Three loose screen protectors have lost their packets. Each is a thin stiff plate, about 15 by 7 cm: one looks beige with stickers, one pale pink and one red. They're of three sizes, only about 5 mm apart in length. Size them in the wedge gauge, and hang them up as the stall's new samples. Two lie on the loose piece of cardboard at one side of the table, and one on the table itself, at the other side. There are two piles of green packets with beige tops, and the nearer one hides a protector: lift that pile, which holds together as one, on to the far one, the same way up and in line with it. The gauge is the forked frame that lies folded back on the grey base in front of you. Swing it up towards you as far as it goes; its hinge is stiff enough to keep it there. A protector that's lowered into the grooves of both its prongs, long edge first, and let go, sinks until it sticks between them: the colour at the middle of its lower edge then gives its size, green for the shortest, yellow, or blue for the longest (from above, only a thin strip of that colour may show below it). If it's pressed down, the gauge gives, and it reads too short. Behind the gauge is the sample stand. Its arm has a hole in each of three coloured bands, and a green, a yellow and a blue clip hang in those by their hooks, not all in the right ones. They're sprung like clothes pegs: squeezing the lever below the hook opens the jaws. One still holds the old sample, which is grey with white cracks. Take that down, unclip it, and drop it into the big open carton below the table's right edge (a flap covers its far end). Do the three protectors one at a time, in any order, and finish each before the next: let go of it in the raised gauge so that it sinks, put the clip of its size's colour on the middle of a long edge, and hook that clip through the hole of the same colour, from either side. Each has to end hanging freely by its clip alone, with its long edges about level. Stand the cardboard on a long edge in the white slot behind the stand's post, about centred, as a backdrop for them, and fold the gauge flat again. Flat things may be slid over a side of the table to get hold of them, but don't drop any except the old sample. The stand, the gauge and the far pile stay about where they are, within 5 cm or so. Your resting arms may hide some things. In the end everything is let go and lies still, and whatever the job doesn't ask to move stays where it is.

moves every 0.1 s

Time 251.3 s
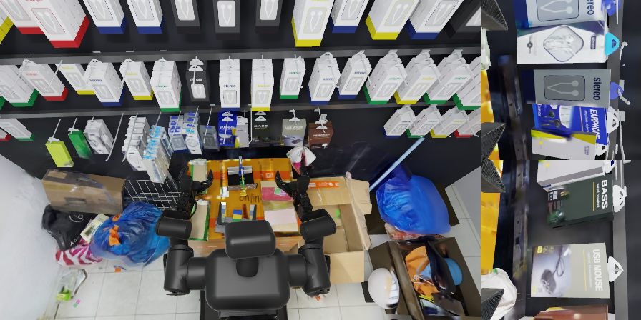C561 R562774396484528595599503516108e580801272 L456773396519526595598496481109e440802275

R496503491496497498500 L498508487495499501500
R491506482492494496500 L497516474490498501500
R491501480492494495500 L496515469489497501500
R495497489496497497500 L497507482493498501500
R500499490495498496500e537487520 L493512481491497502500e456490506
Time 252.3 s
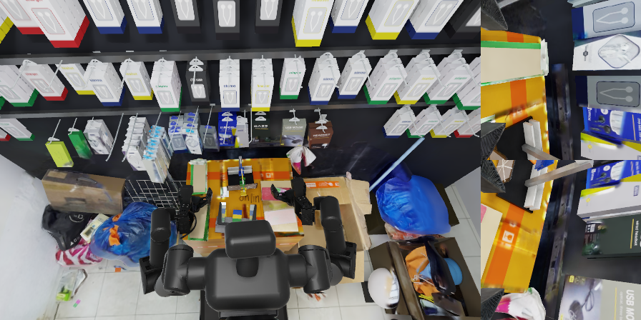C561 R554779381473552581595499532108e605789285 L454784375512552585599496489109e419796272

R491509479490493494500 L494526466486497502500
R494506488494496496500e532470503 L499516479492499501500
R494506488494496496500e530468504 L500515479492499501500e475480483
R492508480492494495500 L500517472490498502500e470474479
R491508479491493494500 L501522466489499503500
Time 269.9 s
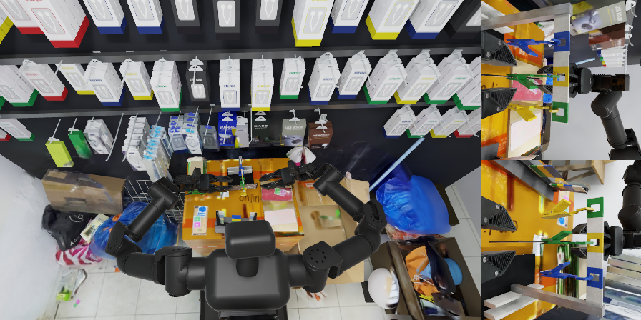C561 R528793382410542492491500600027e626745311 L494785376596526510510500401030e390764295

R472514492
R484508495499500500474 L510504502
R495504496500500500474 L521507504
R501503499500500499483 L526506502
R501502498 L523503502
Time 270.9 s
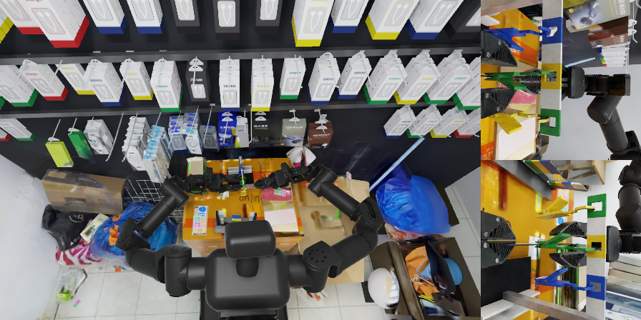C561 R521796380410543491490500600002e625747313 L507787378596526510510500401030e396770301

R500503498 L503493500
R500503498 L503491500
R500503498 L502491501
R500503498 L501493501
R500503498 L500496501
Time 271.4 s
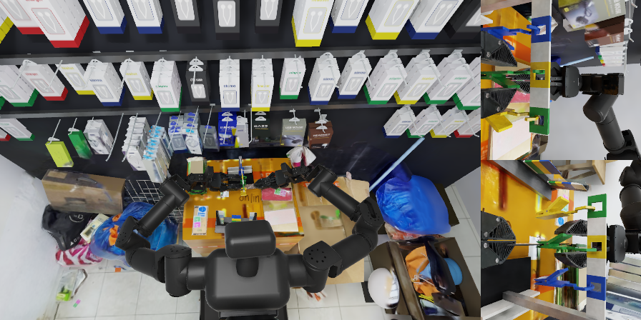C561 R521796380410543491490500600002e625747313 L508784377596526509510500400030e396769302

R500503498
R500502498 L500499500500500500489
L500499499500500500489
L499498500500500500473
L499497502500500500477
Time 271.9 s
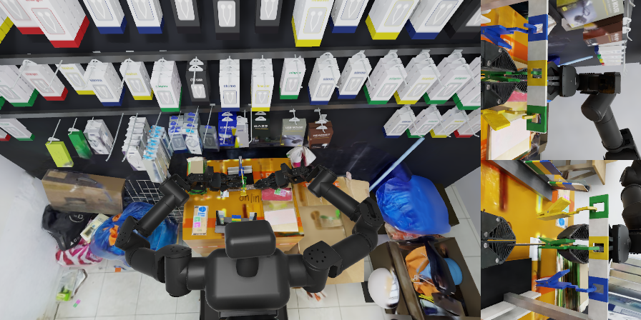C561 R521796379410543491490500600002e625747313 L508783377596526509509500400014e396769302

L499499502499500500486
L500500501499500500488
L500500500500500500488
L501500499500500500488
hold
hold
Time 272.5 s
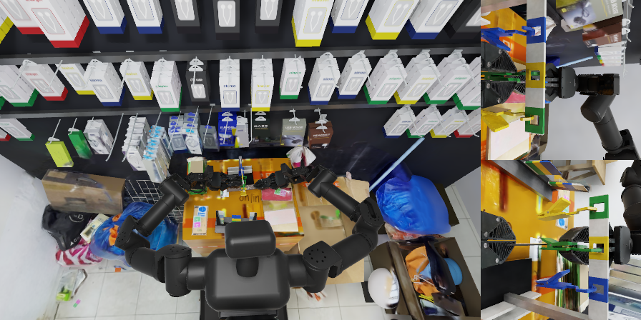C561 R521796379410543491490500600002e625747313 L508783378596526509510500400012e396769302

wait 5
R505504501
R510507502
R519508504
R525505504
R532503505
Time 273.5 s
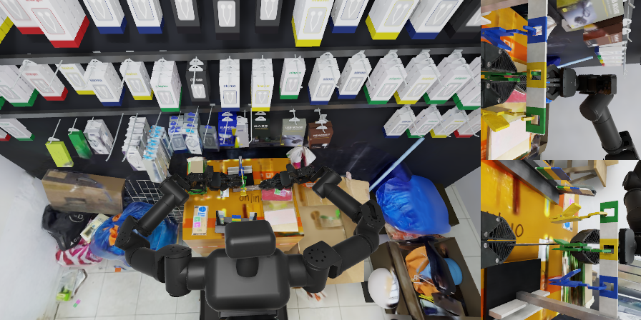C561 R529798379410543490489500599002e626747311 L508783377596526509510500400012e396769302

R535501506
R537499507
R537497508
R532497507
R530495500500504501499 L500501500
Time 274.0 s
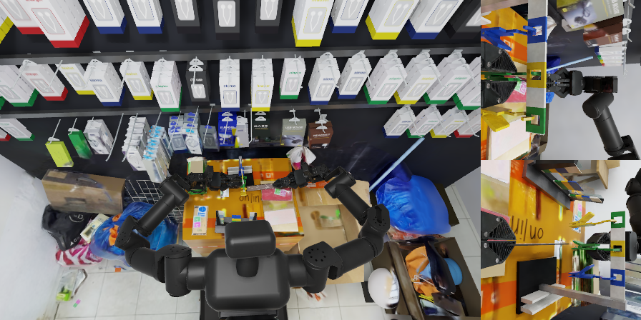C561 R546798380410542491490500600002e629744306 L508783377596526509510500400012e396769302

R532493493500507501499 L500503499
R528495492500506500499 L500503499
R525493488500507500499 L500502499500500500514
R526491483500508500499 L500501500500500500507
R530492480500509499499 L500501500500500500505
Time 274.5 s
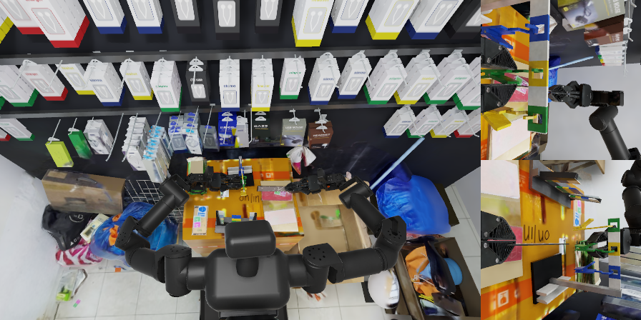C561 R560794374409542503503500600002e636737292 L508784377596526509510500400020e396769302

R519496486499506500499
R519496485499506500499 L500501500500500500511
R524493482500508500499 L500501500500500500511
R531492480500510499499 L500501500500500500508
R520496486499507500499
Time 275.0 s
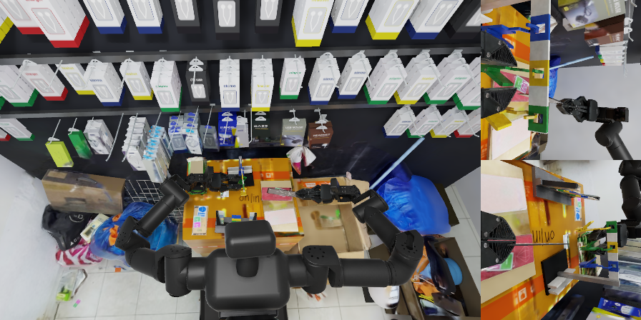C561 R572790366411542515516500599002e639726278 L508784377596526509510500400030e396769302

R520497486499506500499
R525495484499508500499
R532495482499510499499
R521497487499506499499e498479486
R522499488499505498499e497480491 L495502500
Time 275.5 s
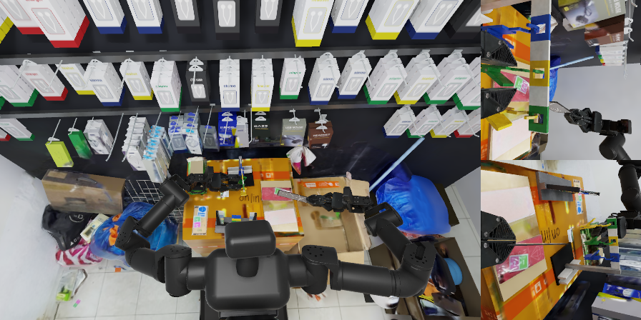C561 R583787358413543525528500596002e638717268 L508784377596526509509500400030e396769301

R527499486499506498499 L491503499
R534500484499508498499 L488505499
R523501489499506498499 L492503500
R525502490498505498499 L490501500
R530501489499505497499 L485499499
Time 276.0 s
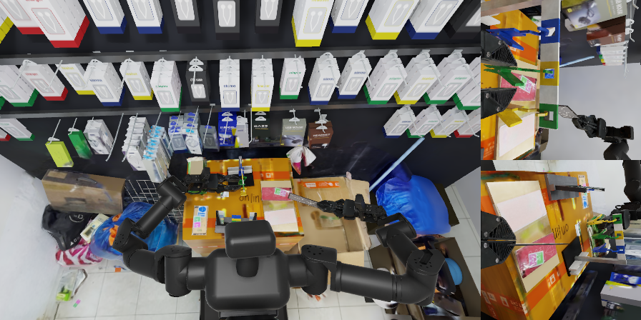C561 R594787352417545532536501593002e637710262 L504785376596526509509500400030e394768300

R536504487498507496499 L482500499
R524503491498505498499 L488500499
R524502491499504498499 L488499496
R530502489499505497499 L486497493500499500500
R537503488498507496499 L483497492500498500500
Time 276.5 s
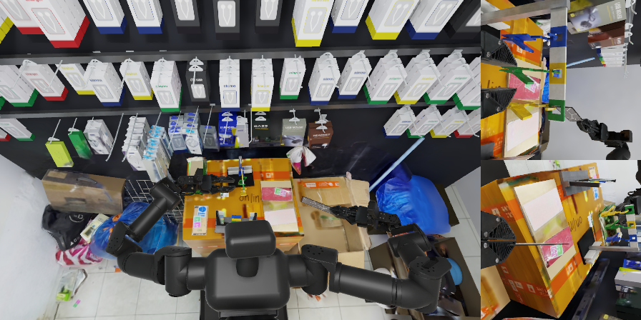C561 R611788345423551538545501589002e635706258 L496785375596526510511500401030e389764295

R524502492499504498499 L489498494
R524505492499504498499 L488497489500497500500
R529508490498506497499 L485493482500495500500
R535509488498507495499 L482493478500494501500
R522505492499504497499 L490497486500497501500
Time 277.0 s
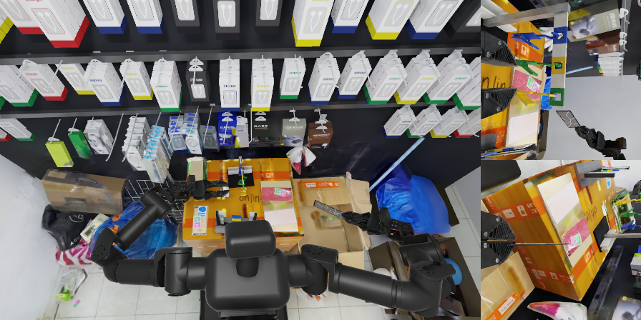C561 R623791340429556543552501585002e634705256 L489782369595525517518500402030e382755286

R517514495498504497499 L497501493
R519524495497505496499
R518524493497505496499
R511528496497504496499
R507534498497503495499
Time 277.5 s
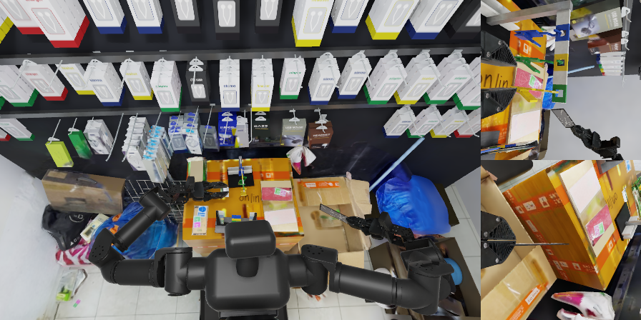C561 R632802337437563546559500581002e635708257 L488782368595526517518500402030e381753285

R504535498496503496499
R503524498497503497499
R502520499498502498499
R502520500498501498499
R501520499498501498499
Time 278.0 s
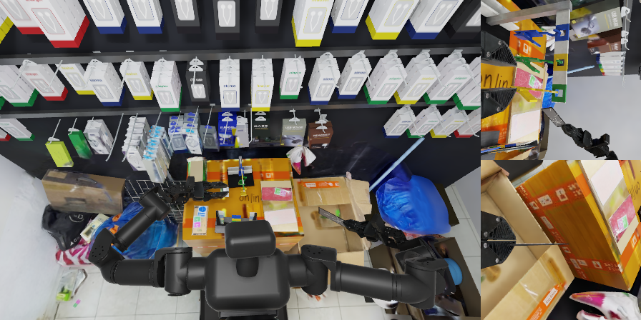C561 R633814337442567545562501579002e637711261 L488782367595526517518500402030e381753285

R502515500
R502513499499501499499
R501511500499501498499
R501509499
R500508500499501499499
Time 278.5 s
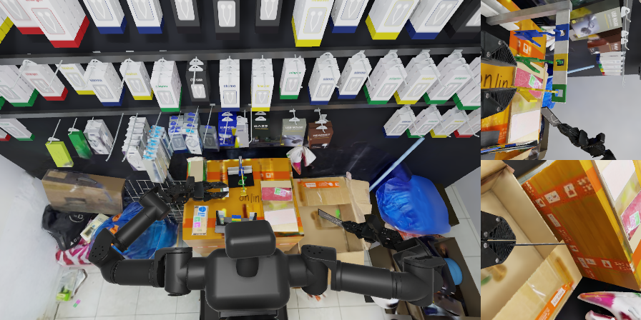C561 R633819337444569545563500578002e637714262 L488782367595526517518500402030e381753285

R501508500
R500508500
R501506500499501499499
R501503500
hold
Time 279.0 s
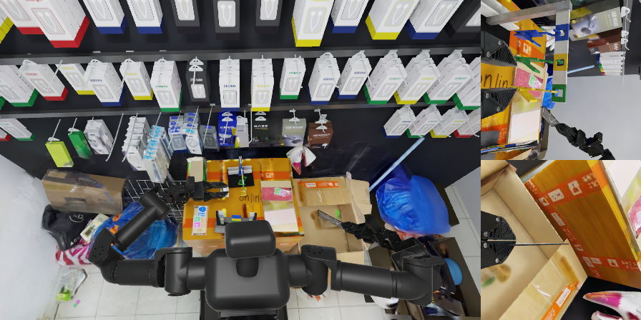C561 R633822337445571545564501577002e638714263 L488782367595526517518500402030e381753285

hold
hold
hold
hold
hold
hold
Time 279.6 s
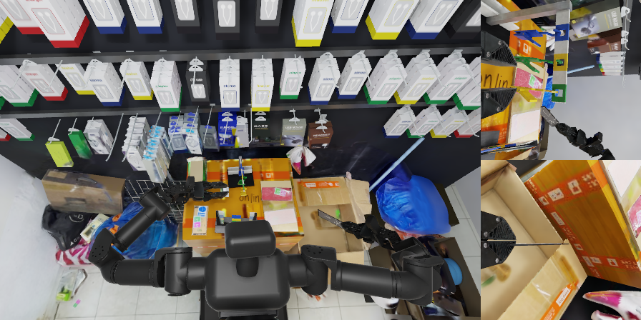C561 R634822337446571545564501577002e638714263 L488782367595526517518500402030e381753285

hold
hold
hold
hold
hold
hold
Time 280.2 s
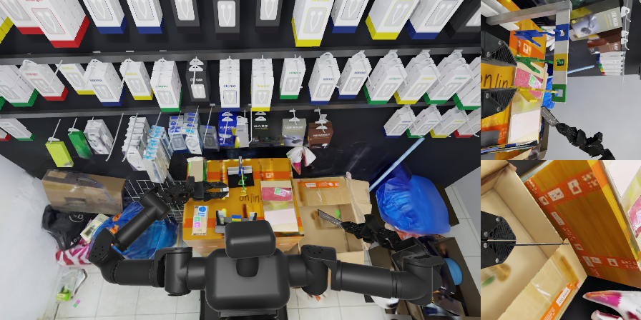C561 R634822337446571545564501577002e638714263 L488782367595526517518500402030e381753285

hold
hold
hold
hold
hold
hold
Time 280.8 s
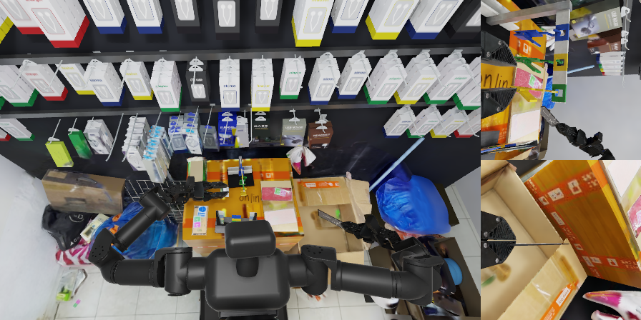C561 R634822337446571545564501577002e638714263 L488782367595526517518500402030e381753285

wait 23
R500500500500500500525
R500500500500500500525
R500500500500500500520
R500500500500500500508
hold
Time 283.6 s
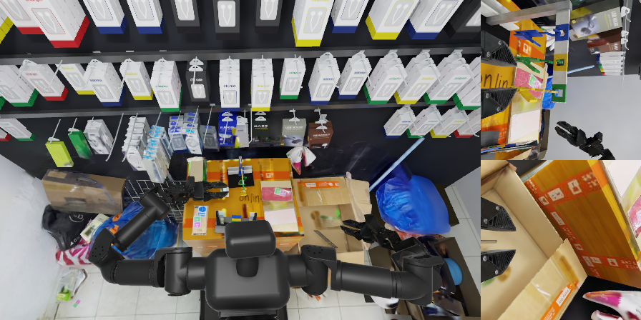C561 R634822337446571545564501577025e638714263 L488782367595526517518500402030e381753285

hold
hold
hold
hold
hold
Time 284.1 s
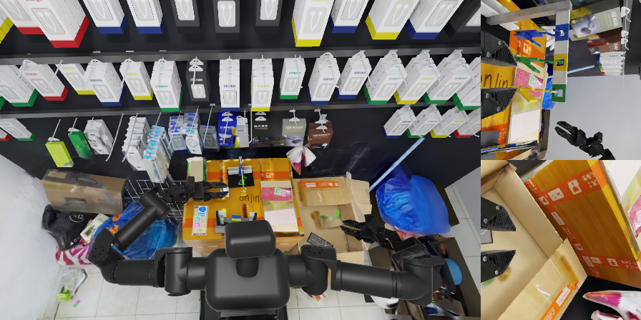C561 R634822337446571545564501577025e637713262 L488782367595526517518500402030e381753285

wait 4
R482486504499499499500
R465472509499498497500
R456462514500497497500
R455463512499497497500
R455464512498497497500
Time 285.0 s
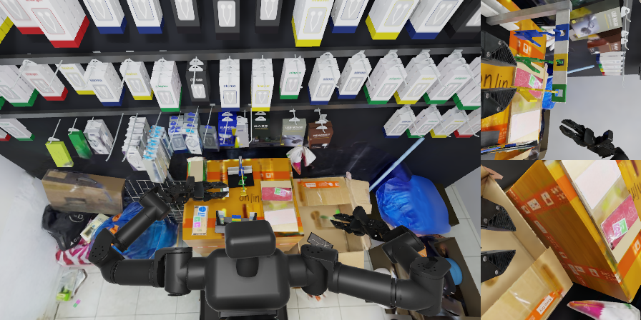C561 R617809342449575541562500578025e633700257 L488782367595526517518500402030e381753285

R455464512498497497500
R460471512499497497475
R465479512500497498475
R467483512499498498484
R479489507
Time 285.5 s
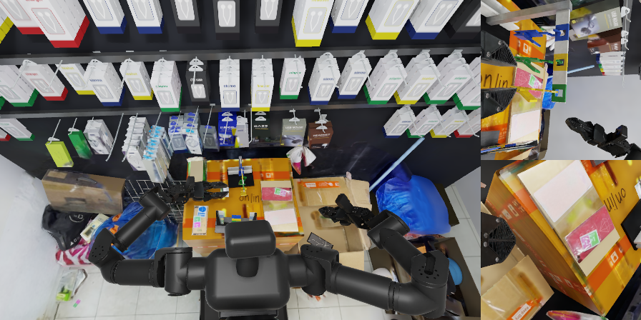C561 R599797348451579537560499580000e629692256 L488782367595526517518500402030e381753285

R478492509500498499500
R473494512499498498500
R464492516499497498500
R477494510
R477496510500498500500
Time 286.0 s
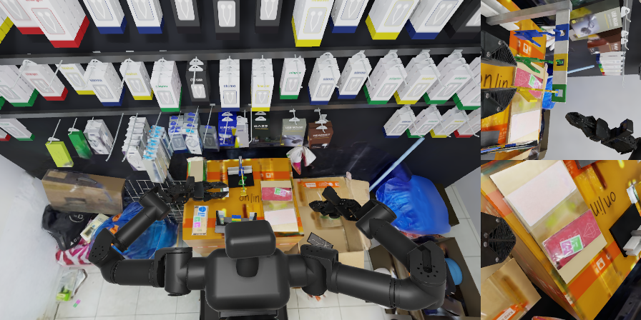C561 R588794354453581535558499582000e630693260 L488782367595526517518500402030e381753285

R472499514499499499500
R464497517499497498500
R476497511
R476497511499498500500
R472499514498499499500
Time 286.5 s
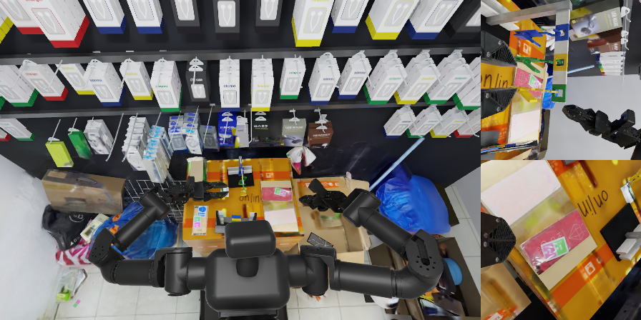C561 R576794361455583532557499583000e634701270 L488782367595526517518500402030e381753285

R464496518499498499500
R476496512
R476496512500498500500e506535525
R475499512499498498500e505577534
R476497510
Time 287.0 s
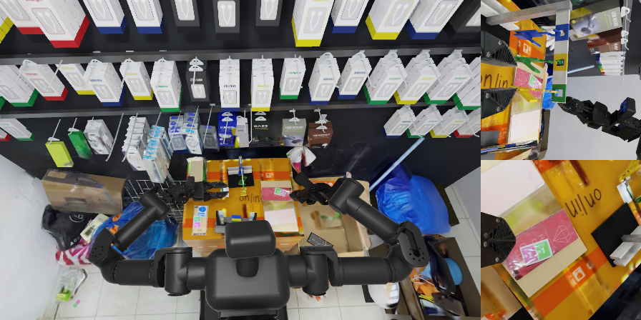C561 R565795367458586528554499584000e637724285 L488782367595526517518500402030e381753285

R468490517502498502500
R481493513e486553532
R470491514501498502500e479539538
R471494517500499499500
R462495518499497499500
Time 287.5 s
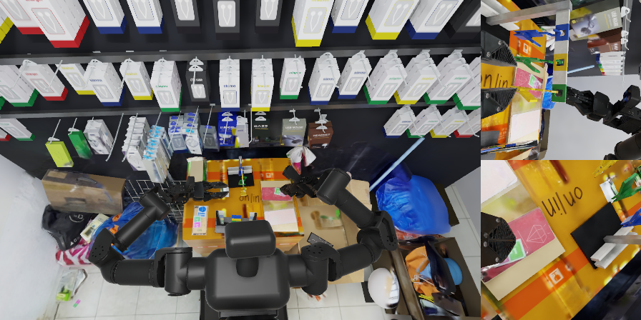C561 R555794373459587528554498584000e630747303 L488782367595526517518500402030e381753285

R474495512
R477495512
R472497514499499498500e482485531
R466497516498497498500e476482537
R480496512
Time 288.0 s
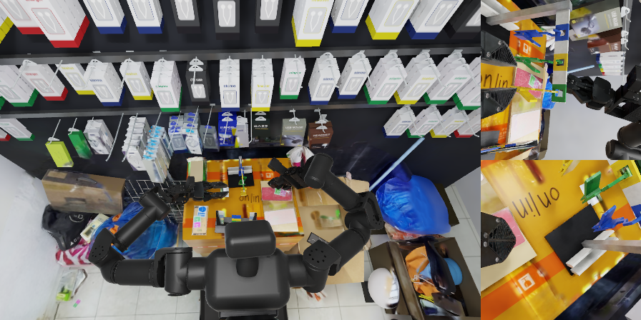C561 R540792381460588525551499586000e619744321 L488782367595526517518500402030e381753285

R479501511499498498500
R473506514498498497500
R474505510498498497500e478488523
R484514508498497496500e483488516
R489523507497497494500
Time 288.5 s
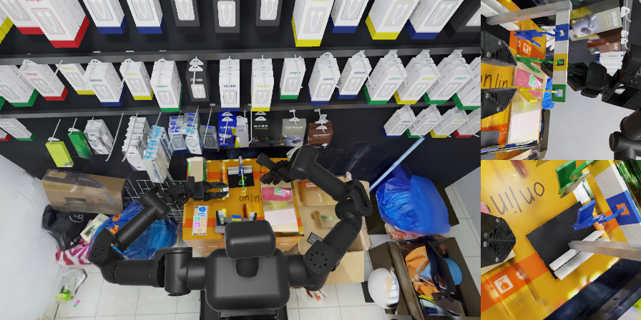C561 R531795387463590522549499587000e611740330 L488782367595526517518500402030e381753285

R492520501497497496500
R495517499497497497500e495491505
R500517501498498497500e498488504
R502517500499499496500
R502514500499499497500
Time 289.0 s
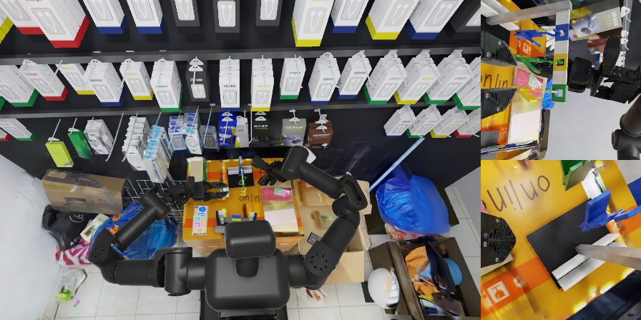C561 R529805388469594516545499589000e607738333 L488782367595526517518500402030e381753285

R500511499498498498500e498490503
R500510499e499486503
R502508500499499498500
R502508500
R500507500500499498500
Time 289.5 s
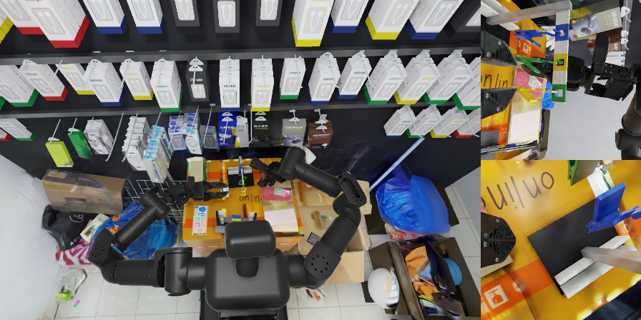C561 R529810388471595514543500590000e607735334 L488782367595526517518500402030e381753285

R499507499e497490503
R499505499e498489502
R503501501
hold
hold
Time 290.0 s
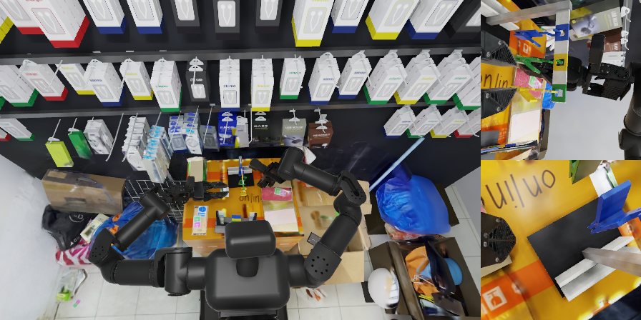C561 R529811388472595514543500590000e606733335 L488782367595526517518500402030e381753285

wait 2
R500503499
R500506499
R500508499499500500500
R500508499e498495502
R500507500e498493502
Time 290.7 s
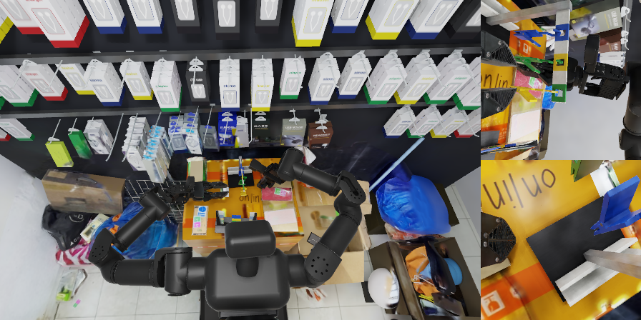C561 R529814387471595513543501590000e606733335 L488782367595526517518500402030e381753285

R502505501
R501503501
R501503501
R501503501
R500504499
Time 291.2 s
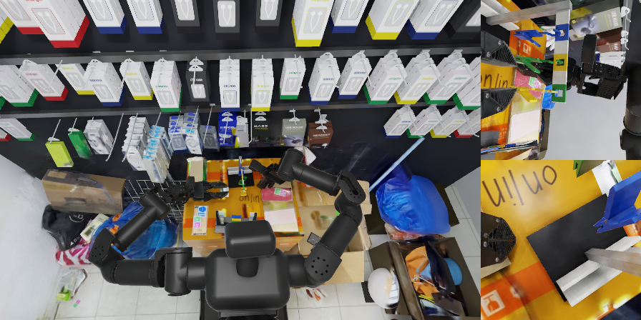C561 R529815388471595513543500590000e607732335 L488782367595526517518500402030e381753285

R500504499
R500500500
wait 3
R501502500
R501503499
R507502497
R512502495
R516503493
R516503492
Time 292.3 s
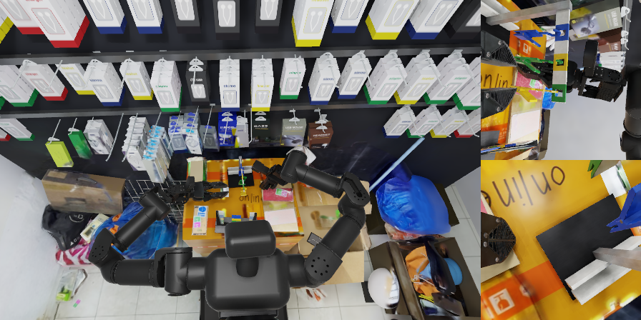C561 R533815386471595514543500590000e610732332 L488782367595526517518500402030e381753285

R516503492
R516503492
R517503492
R517503492
R516503493
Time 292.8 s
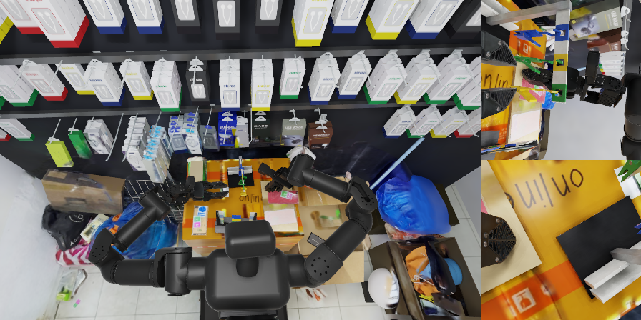C561 R539815383471595514543500590000e615731328 L488782367595526517518500402030e381753285

R514503494
R511503494
R508503496
R507503496
R509503496
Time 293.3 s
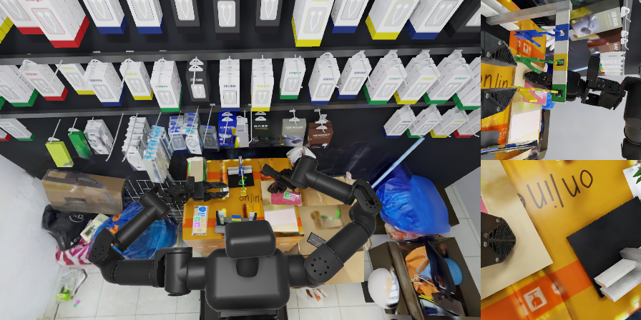C561 R543815381471595514543500590000e618730325 L488782367595526517518500402030e381753285

R510503495e506494494
R510503495e506495494
R508503496
R504503497
R503503498
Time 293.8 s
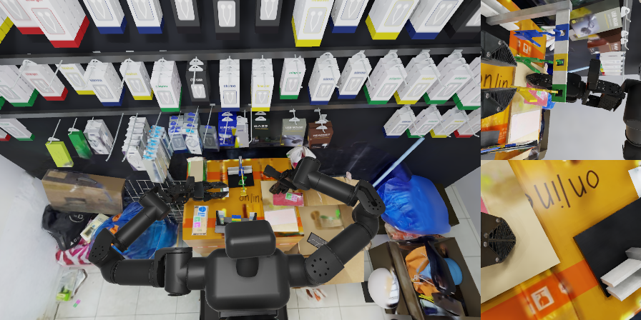C561 R545815380471595514543500590000e621729322 L488782367595526517518500402030e381753285

R503503498
R503503498
R503503498
R503503498
R503503498
R503503498
R506492498507496501500
R509481499513493502500
R511478497516491503532
R512481496517491503532
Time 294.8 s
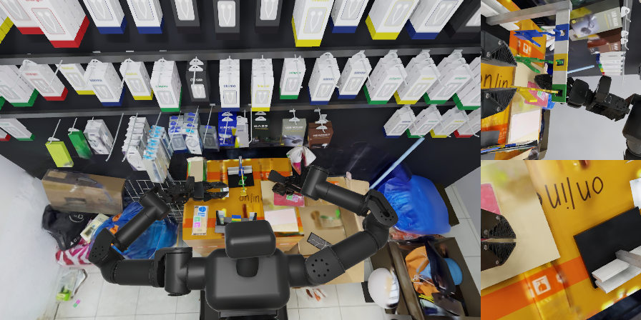C561 R549808381467590528533483593014e628728310 L488782367595526517518500402030e381753285

R519490488516491503526
R523494486515491503510
R526500482514492503500
R526501482515492503500
R527503481514492503500
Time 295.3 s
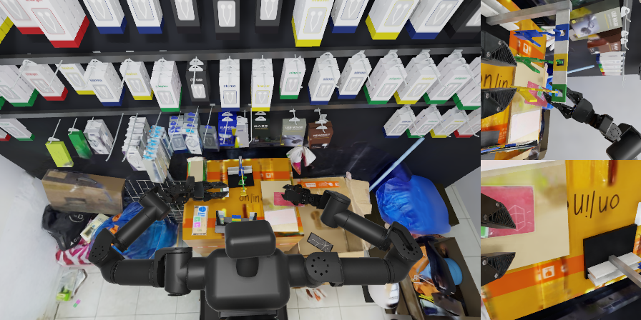C561 R559804376458578547520458588031e639729282 L488782367595526517518500402030e381753285

R528503482514492503500
R530503483514492503500
R530503484514492503500
R530503485514493502500
R530502485514493502500e498490485
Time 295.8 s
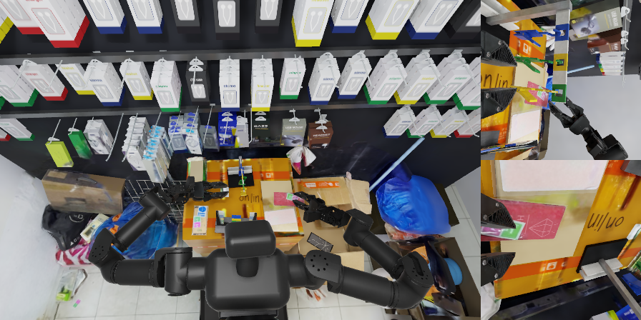C561 R573803367445558560507432573032e638726259 L488782367595526517518500402030e381753285

R530501486515492503500e499492494
R531502486515492502500
R529504487514492502500
R526504488514492502500
R521506491515492502500
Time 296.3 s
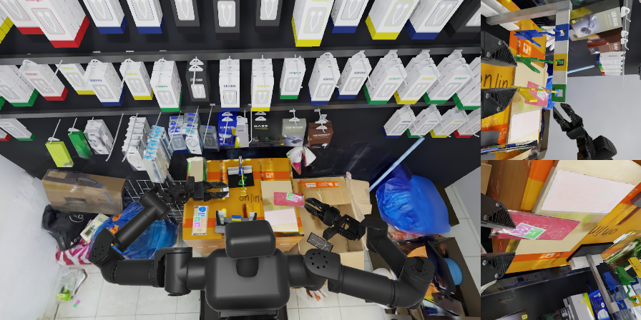C561 R585803361434539564501415553032e638725260 L488782367595526517518500402030e381753285

R517507493516491503500
R512510494515491503500
R510512496515491502500
R507513495515491502500
R507514497515491502500
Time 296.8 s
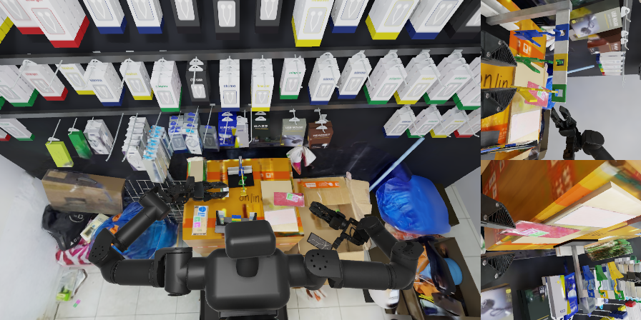C561 R592807357422514560499402521032e639732275 L488782367595526517518500402030e381753285

R505517495514490502500
R504517495514491502500
R502513496508494501500
R498512498502497500500
R496509501502499501500
